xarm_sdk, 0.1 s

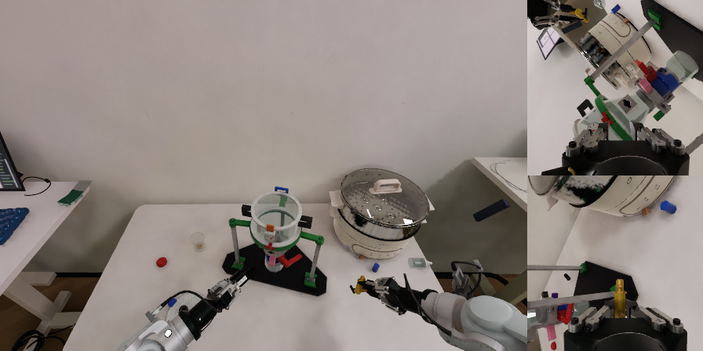R 436 -273 145, 56 49 -66, -44 -50 -75, 16. L 436 42 225, 73 -68 0, 46 49 -74, 30. Camera 100 -9 833, 76 2 -65, 2 -100 -1
right.set_servo_cartesian([436.1, -272.7, 145.1, -131.5, -3.8, -45.5])
right.set_gripper_position(149)
left.set_servo_cartesian([436.2, 41.5, 225.4, -89.7, 42.2, -132.7])
left.set_gripper_position(282)

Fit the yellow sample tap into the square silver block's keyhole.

right.set_servo_cartesian([428.1, -234.1, 150.4, -125.9, -3.7, -44.4])
right.set_gripper_position(0)
left.set_servo_cartesian([426.6, 42.5, 223.4, -88.9, 37.3, -134.2])
left.set_gripper_position(289)
